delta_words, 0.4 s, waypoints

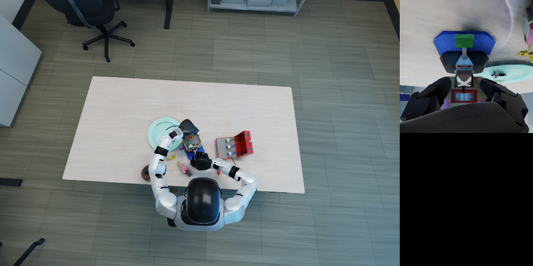R -2 1040 210, -32 63 71, -91 0 -41, 39, tips -10 58 131, -12 104 130, -47 41 57. L -47 967 314, -2 100 -1, 90 2 43, 44, tips 5 57 124, 5 110 131, 45 46 56. Camera 1132, 1 95 32, 100 -1 0

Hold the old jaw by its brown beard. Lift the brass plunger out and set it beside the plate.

R up 3 away 4 tipaway 1 open 8t500500500i500500500 L up 8 away 4 tipaway 1 tipright 2 open 7t500501500i500499500
